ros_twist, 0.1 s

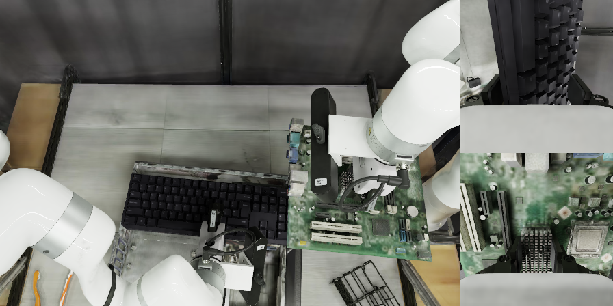R -60 -264 337, 0 0 -100, 100 -8 0, 36. L -72 -8 113, 79 -7 -61, 61 -6 79, 77. Camera -312 -37 973, 43 0 -90, 2 -100 1

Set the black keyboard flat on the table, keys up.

right_twist: {linear: {x: 0.000, y: 0.000, z: 0.000}, angular: {x: 0.00, y: 0.00, z: 0.00}}
right_gripper: {position: 0.000}
left_twist: {linear: {x: 0.007, y: -0.001, z: -0.008}, angular: {x: 0.00, y: 0.00, z: 0.00}}
left_gripper: {position: 0.076}
